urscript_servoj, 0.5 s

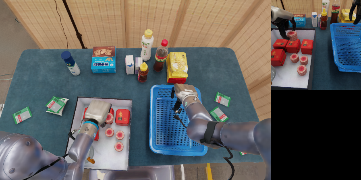R joints 106 -52 -26 -118 23 40 -18, 416 -231 178, -9 45 -89, 96 -18 -19, 52, tips -20 86 120, -36 130 136, -34 80 85, -48 80 71, -62 79 58. L joints -113 -78 20 -121 -5 69 16, 392 71 140, -6 -14 -99, 94 -35 0, 38, tips -7 89 121, 8 124 142, 19 78 94, 34 77 79, 51 79 68. Camera 199 -22 831, 41 -7 -91, -12 -99 2
servoj([1.8445, -0.9002, -0.4474, -2.0571, 0.3957, 0.7011, -0.3107]) # right
rq_move(127) # right
set_thumb([-0.020, 0.086, 0.120]) # right
set_index([-0.036, 0.130, 0.136]) # right
set_middle([-0.034, 0.080, 0.085]) # right
set_ring([-0.048, 0.080, 0.071]) # right
set_little([-0.062, 0.079, 0.058]) # right
servoj([-1.9733, -1.3638, 0.3492, -2.1094, -0.0817, 1.2022, 0.2800]) # left
rq_move(159) # left
set_thumb([-0.007, 0.089, 0.121]) # left
set_index([0.008, 0.124, 0.142]) # left
set_middle([0.019, 0.078, 0.094]) # left
set_ring([0.034, 0.077, 0.079]) # left
set_little([0.051, 0.079, 0.068]) # left

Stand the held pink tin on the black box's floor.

servoj([1.7753, -0.9082, -0.5470, -2.0696, 0.3797, 0.7758, -0.3601]) # right
rq_move(111) # right
servoj([-1.8426, -1.3872, 0.4254, -2.1945, 0.1814, 1.3461, 0.2970]) # left
rq_move(255) # left
